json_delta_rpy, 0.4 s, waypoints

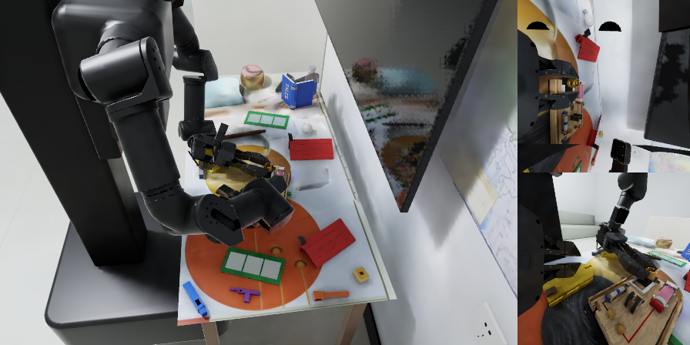R 154 -28 60, -49 74 -47, 38 -31 -87, 17. L 310 92 49, 93 -25 -27, -26 -97 0, 35. Camera 194 -895 1032, 7 70 -71, 100 -9 0

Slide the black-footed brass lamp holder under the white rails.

{"right": {"position": {"x": -0.2, "y": 0.0, "z": 0.0}}, "left": {"position": {"x": -1.4, "y": -11.8, "z": 1.9}, "rotation": {"roll": -0.1, "pitch": -0.5, "yaw": 0.0}, "grip": 0.24}}
